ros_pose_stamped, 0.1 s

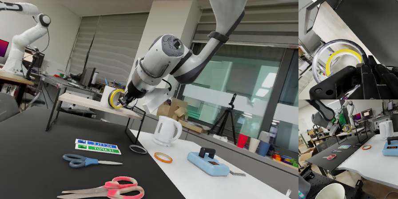R 655 183 214, 81 -7 -58, -37 71 -60, 6. Camera 50 397 264, 88 -47 0, -44 -84 30
pose: {position: {x: 0.6551, y: 0.1827, z: 0.2140}, orientation: {x: -0.325, y: 0.828, z: -0.201, w: 0.410}}
gripper: {position: 0.0064}

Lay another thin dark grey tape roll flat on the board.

pose: {position: {x: 0.6227, y: 0.1637, z: 0.2150}, orientation: {x: -0.335, y: 0.834, z: -0.215, w: 0.383}}
gripper: {position: 0.0003}
